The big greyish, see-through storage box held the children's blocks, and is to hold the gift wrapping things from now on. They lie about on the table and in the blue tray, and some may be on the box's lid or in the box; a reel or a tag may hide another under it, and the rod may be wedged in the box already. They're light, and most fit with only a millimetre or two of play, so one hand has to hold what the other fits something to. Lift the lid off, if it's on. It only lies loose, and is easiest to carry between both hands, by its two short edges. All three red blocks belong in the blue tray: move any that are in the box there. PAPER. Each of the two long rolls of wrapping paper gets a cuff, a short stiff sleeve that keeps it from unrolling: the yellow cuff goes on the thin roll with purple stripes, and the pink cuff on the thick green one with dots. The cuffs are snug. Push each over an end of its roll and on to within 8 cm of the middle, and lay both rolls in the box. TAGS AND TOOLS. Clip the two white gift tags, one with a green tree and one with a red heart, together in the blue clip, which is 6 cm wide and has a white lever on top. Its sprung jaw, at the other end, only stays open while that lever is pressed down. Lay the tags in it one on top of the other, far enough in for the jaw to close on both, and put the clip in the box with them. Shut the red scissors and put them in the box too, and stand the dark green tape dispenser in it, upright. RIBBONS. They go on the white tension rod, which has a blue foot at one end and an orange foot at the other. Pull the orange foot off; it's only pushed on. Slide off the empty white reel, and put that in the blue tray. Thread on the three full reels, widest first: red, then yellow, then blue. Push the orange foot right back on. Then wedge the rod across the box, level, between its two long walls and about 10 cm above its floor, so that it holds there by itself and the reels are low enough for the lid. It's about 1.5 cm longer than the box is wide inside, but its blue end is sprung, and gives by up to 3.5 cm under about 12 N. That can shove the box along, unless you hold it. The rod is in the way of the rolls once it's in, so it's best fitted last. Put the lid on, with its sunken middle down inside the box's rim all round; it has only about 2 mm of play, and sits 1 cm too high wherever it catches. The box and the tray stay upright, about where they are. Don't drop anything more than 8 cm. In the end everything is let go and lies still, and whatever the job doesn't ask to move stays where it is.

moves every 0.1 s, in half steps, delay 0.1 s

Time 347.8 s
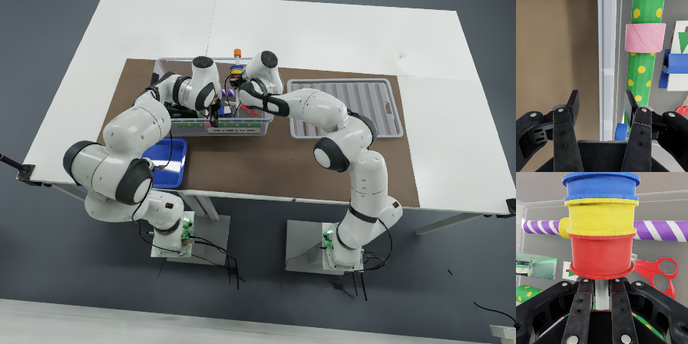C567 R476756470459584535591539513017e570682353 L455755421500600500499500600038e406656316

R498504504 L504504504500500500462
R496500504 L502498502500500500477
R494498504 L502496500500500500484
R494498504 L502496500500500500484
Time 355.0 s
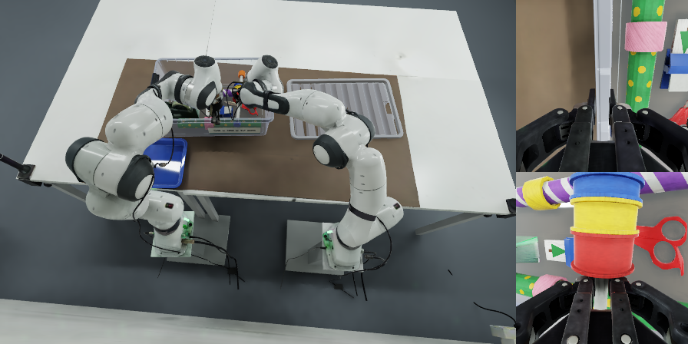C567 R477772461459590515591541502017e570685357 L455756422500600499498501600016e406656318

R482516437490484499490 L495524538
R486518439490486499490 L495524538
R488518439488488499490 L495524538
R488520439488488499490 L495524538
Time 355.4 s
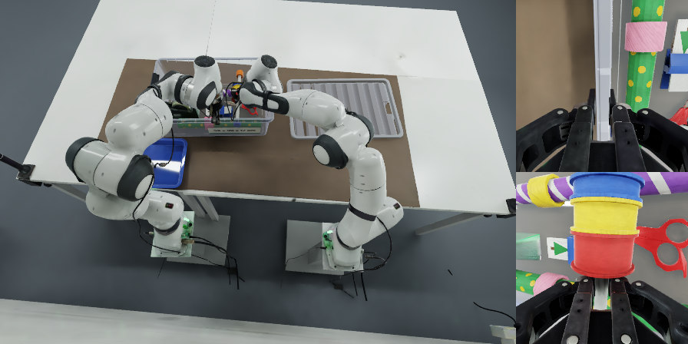C567 R476771461459590515591541505017e570686357 L455756422500600499498501600016e406656318

R488520439488488499490 L495524538
R488520437488488499490 L495524538
R488520437488488499490 L495524538
R488520443488488499490 L495524538
R489518451488488499490 L495524538
R491518455490488499490 L495524538
R491518459488490499490 L495524538
R491518461488490497490 L495524538
R491520463488490497490 L495524538
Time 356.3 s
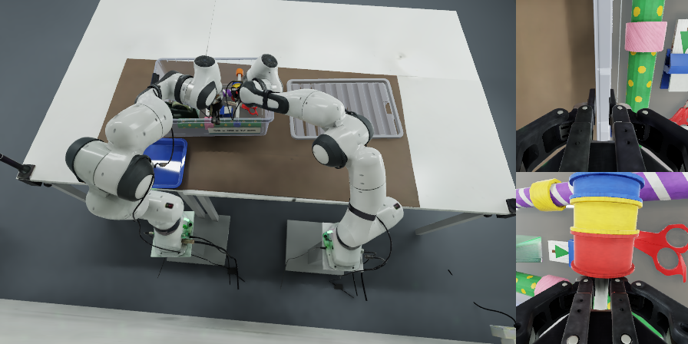C567 R476771463458590516591542505017e570687358 L455756422500600499498501600016e406656318

R492518464488490497490 L494520532
R492518466490490497490 L496516524502500500490
R491518463490490497490 L497512518
R491518457490490497490 L497510512
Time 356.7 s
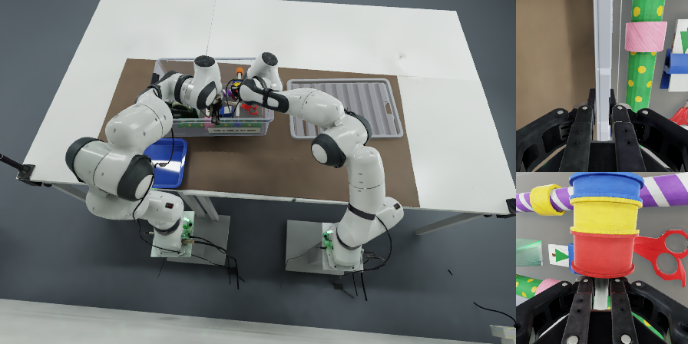C567 R476771465458589515591542504017e570688359 L455756422500600499498501600016e406656318

R494514464494492496490 L498506506
R496510476496494498490 L500502498500500498490
R499506488500498498490 L500502498
R502502498502500500490 L500502498
L500502498
L500502498
L500502498
L500502498
L500502498
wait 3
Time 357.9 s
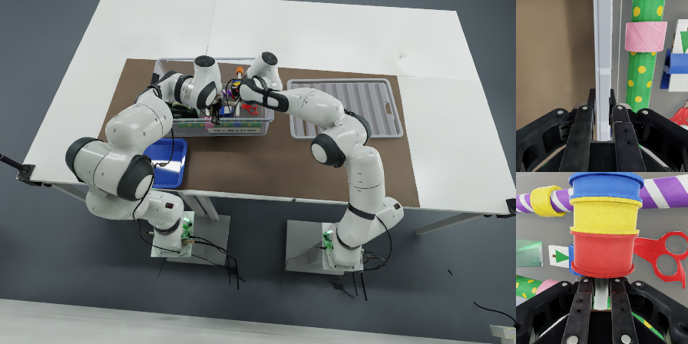C567 R476771465458589515591542504017e570689360 L455756422500600498498502600016e406656318

hold
hold
hold
R502502498500500498534 L500502498500500498534
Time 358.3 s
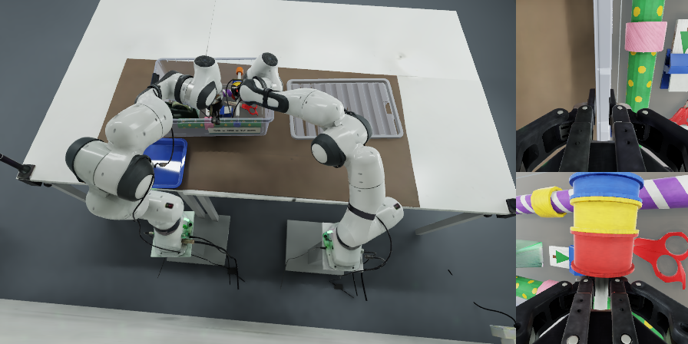C567 R476771465458589516591542505017e570688359 L455756422500600498498502600016e406656318

R502502498500500498534 L500502498500500498534
R502502498500500498534 L500502498500500500534
R502502498498500498522 L496502498500500502525
R504502500498500498509 L492502499500500502514
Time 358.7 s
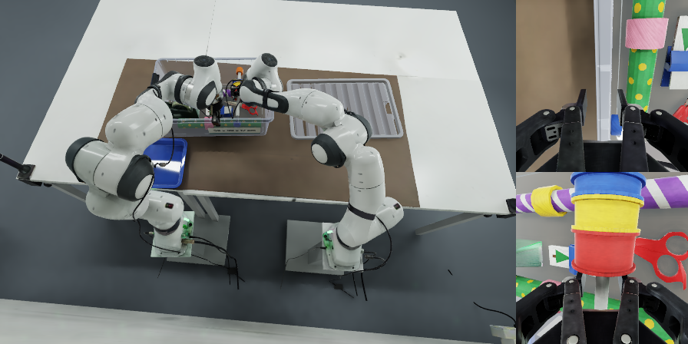C567 R476771465458589516591542505051e570688359 L456756421501600498498502600047e406656318

L492502501
L492502501
L494502498
L494502498
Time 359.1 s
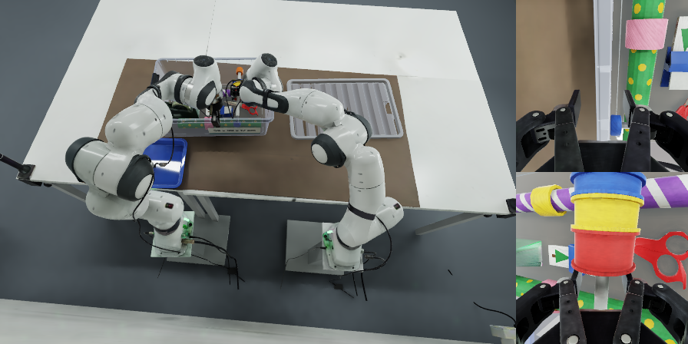C567 R476772465458589516591542505051e570688359 L456756422502600498498502600049e406656318

L494502498
R502498504 L494502498
R500496504 L496502498
R498496504 L496500500
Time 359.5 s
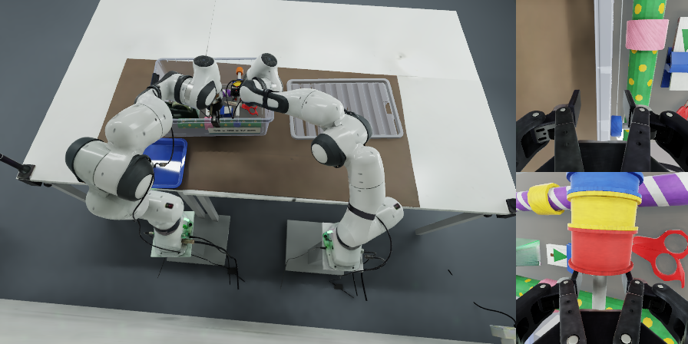C567 R476772465459590516591541505051e570688359 L456756421501600498498502600049e406656318

R498496502 L496500500
L496498500
L496498500
L496498500
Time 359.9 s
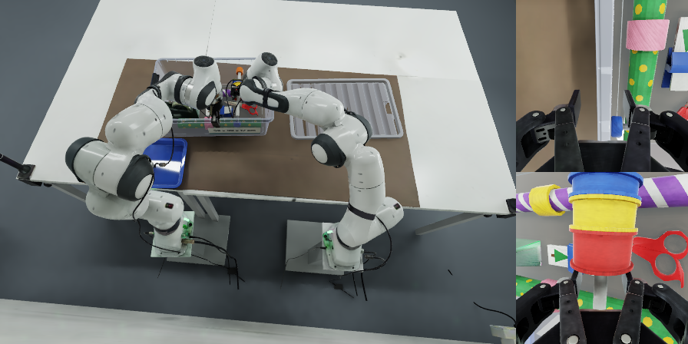C567 R476771465459590516591541505051e570688359 L456756421501600498498502600049e406656318

hold
hold
hold
hold
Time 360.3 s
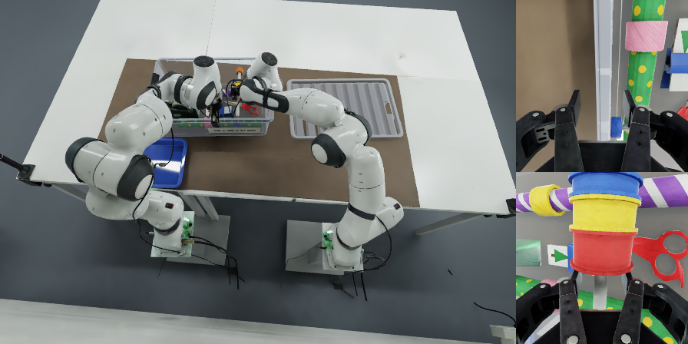C567 R476771465459590516591541505051e570687359 L455756421501600499498501600049e406656318

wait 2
R512472495
R527442490
R557400486 L502470502
R585366482500502498500 L504438504500502500500
R615354480500502494500 L544416521504516502500
R635356477499500492500 L585402540508530501500
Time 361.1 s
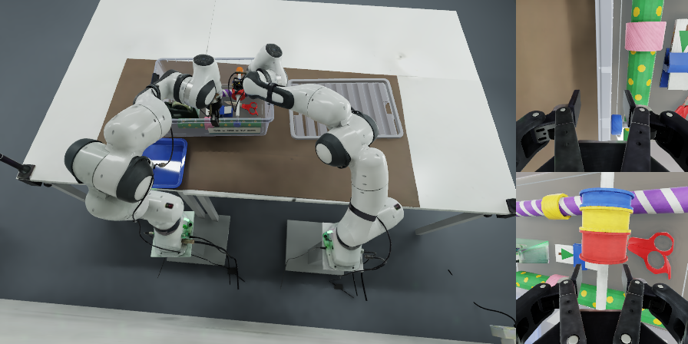C567 R484755466460590517591540504051e575681355 L456751422500600499500501600049e406656317

R657394475499500490500 L628418557512544501500
R671432478501498488500 L657442569512554503500
R681486482501496488500 L672472580510558505500
R685522481501494488500 L679494590510558505500
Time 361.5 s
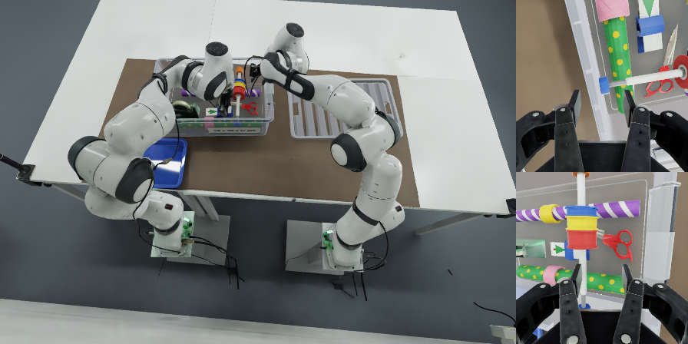C567 R507739466465592518594535502051e583672348 L473737427499599511524490596049e409657322

R685542481501494490500 L683506600510558505500
R683546479501494490500 L686512604512558503500
R679542480503494492500 L688514603514558503500
R675536480504494494500 L689514601516558503500
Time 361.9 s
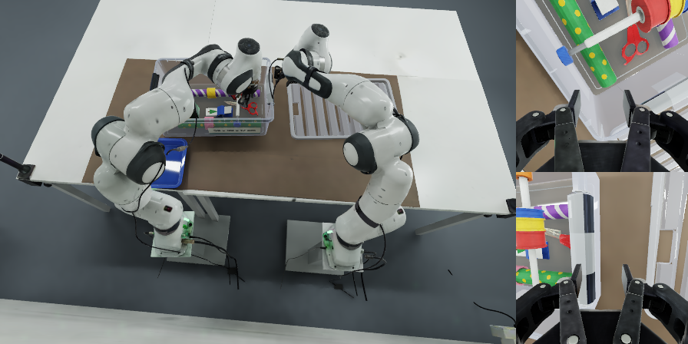C567 R536746467472595517596528502051e591667343 L497736438498598521552483584049e416660337

R673534480504496496500 L691514599516558503500
R671532482504496496500 L691514597516558503500
R669534484506496496500 L689528597516560505500
R667534484506496496500 L687540597517562507500
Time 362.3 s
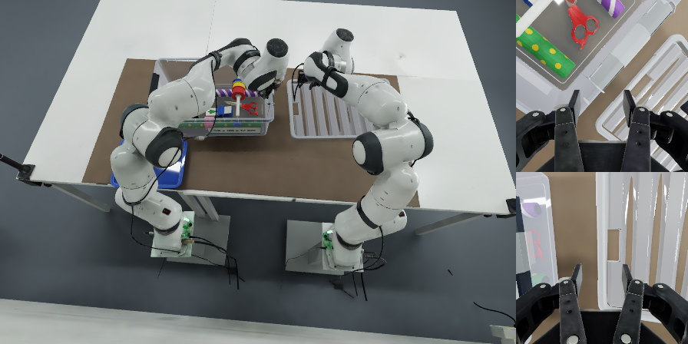C567 R564751467478596517597522501051e597664340 L521735449502595532576478561049e427669352

R665534487506494496500 L666580589513566513500
R665534487506494496500 L646614580511566517500
R666534489506494496500 L603656563508562524495
R666534491506496496500 L568680549506556528495
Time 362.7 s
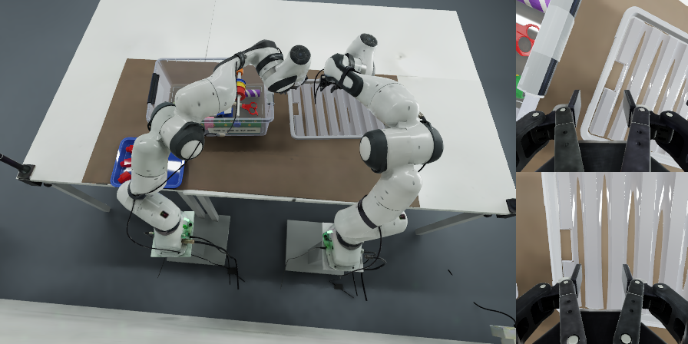C567 R592757467482597517598518501051e602664340 L542746458504592539594483530049e439682363

R666534493506496494500 L539686537504548528495
R666536497506496494500 L524682530504544528500
R666540501506494494500 L516648531501530518500
R667544507505494492500 L514622533501520510500
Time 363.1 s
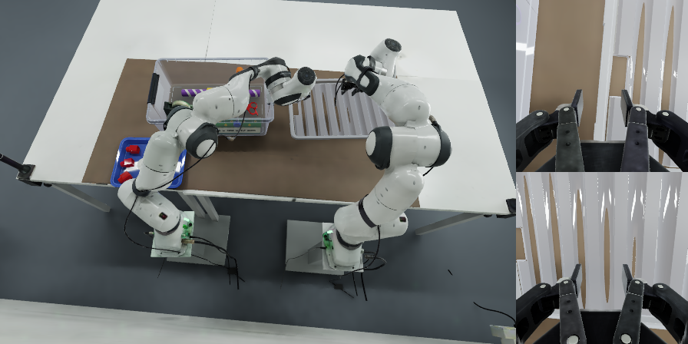C567 R618760466487597518599513501051e607664341 L545771461499591541600498506044e446692369

R669546510505494492500 L512578529500510504500
R670546516503496492500 L512546525
R670544520503496492500 L513526519
R672544522505494492500 L513518515
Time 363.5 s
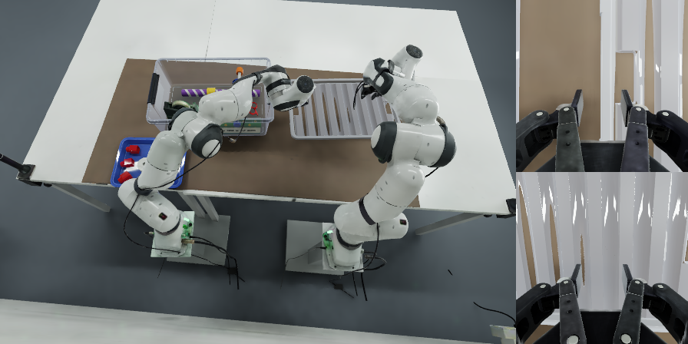C567 R645766465492598518600508500051e613667345 L545778463499591541600500502044e448697371

R674544524505494492495 L513522513
R676544524505494492495 L511524511
R670546526505494492495 L509522509
R662548529505494492500 L507516508
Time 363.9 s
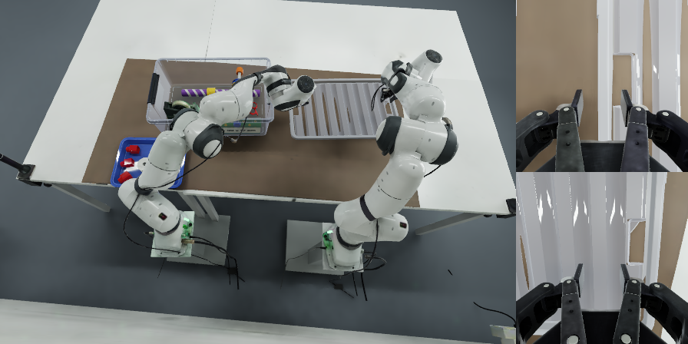C567 R672772465497598518600503500046e620673351 L546780464499591541600500502044e448698371

R616558532506494496500 L504504504
R575568535506494498500
R534554534506494502500 L498492498
R508534530506494502500 L498492496
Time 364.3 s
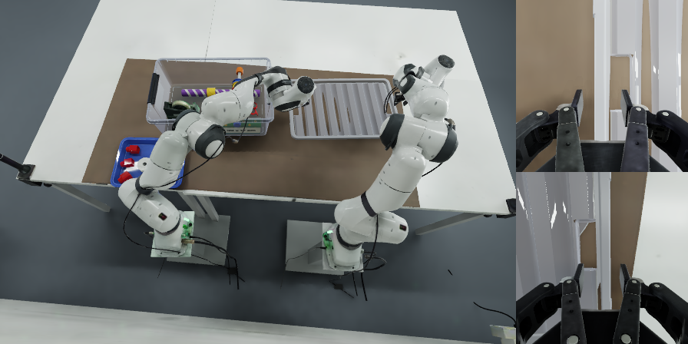C567 R688781467501598517600499501045e626680357 L547781465500591541600499502044e449700372

R500512524506494504500 L496496496
R497498518508494503500 L496498496
R495496516508496505500 L494498496
R495498512506496506500 L494498496
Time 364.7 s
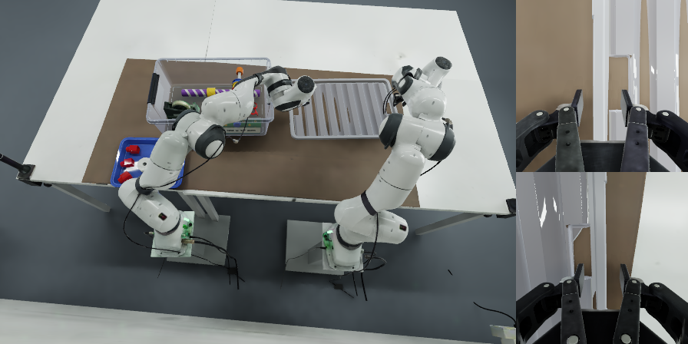C567 R688782469501598518600499501045e627682359 L547781465500591541600499502044e449700372

R497500508506496504500 L494498496
R498502506 L494498496
R500504504 L494498496
R500504500 L494498496
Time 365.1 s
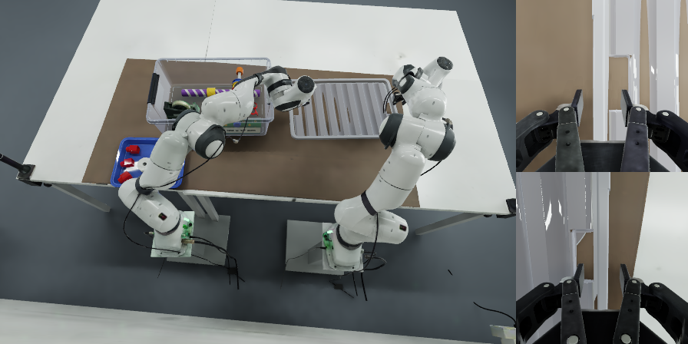C567 R688782470499598520600500503045e627682359 L547781465500591541600499502044e449700372

R500504498 L494498496
R500504498 L494500496
L496500496
L498500498
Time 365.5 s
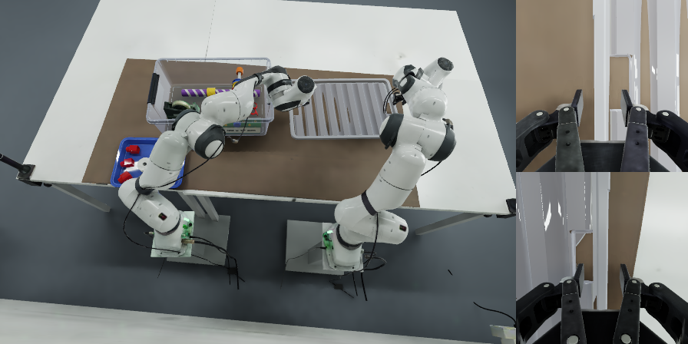C567 R688782470499598521600500503045e628683359 L546781465500591541600500502044e449700372

L498500498
hold
hold
hold
